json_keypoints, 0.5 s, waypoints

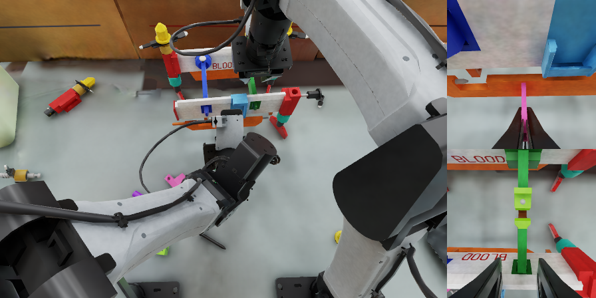R 422 -68 194, 26 1 -97, 6 -100 1, 34. L 343 -5 82, 87 4 -49, 5 -100 0, 4. Camera 80 6 553, 43 -1 -90, -3 -100 0
{"right": {"points": [390.6, -69.8, 309.8, 420.0, -41.5, 193.8, 423.5, -95.4, 194.1]}, "left": {"points": [237.9, -10.2, 140.8, 343.2, -17.0, 82.5, 342.1, 6.7, 82.4]}}

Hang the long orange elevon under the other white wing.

{"right": {"points": [390.6, -69.8, 309.8, 420.0, -41.4, 193.8, 423.5, -95.5, 194.1]}, "left": {"points": [245.2, -10.0, 147.0, 351.7, -12.9, 90.9, 350.4, 7.0, 90.9]}}
